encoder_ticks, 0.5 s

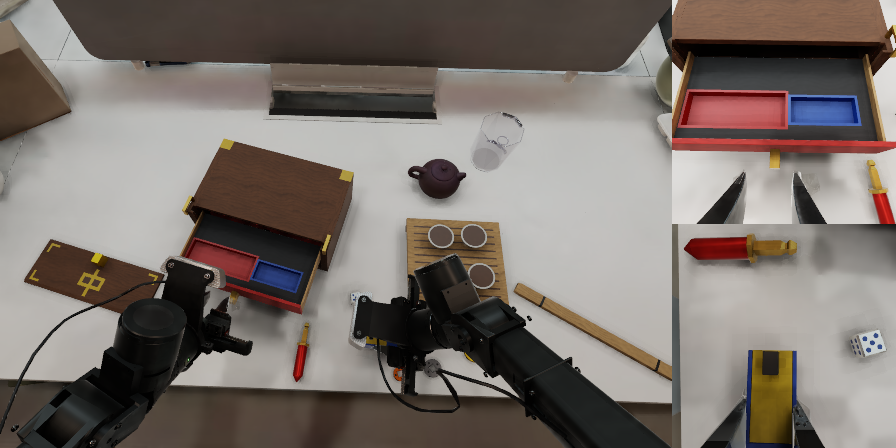R joints 26 100 62 -34 -27 -54, 295 -71 45, 4 52 -85, 100 -8 0, 28. L joints -27 66 42 -19 -10 -8, 316 179 136, 70 -18 -69, -24 -97 0, 26. Camera 154 -3 750, 44 2 -90, 5 -100 0
2348,3189,2757,1666,1742,1430,28,1740,2799,2531,1833,1929,1958,26

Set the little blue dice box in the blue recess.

2375,3189,2863,1582,1751,1475,0,1740,2799,2531,1833,1929,1958,26
